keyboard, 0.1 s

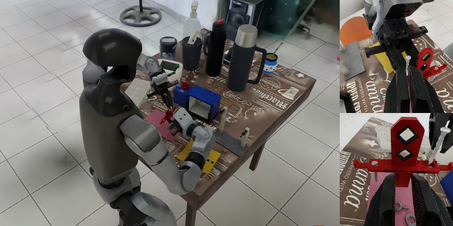R -1 768 735, -68 18 71, 65 -30 70, 14. L 1 719 749, 42 45 -79, -91 18 -38, 2. Camera 864, 0 71 70, 100 0 0

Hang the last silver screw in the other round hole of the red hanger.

R> x14 L> x2
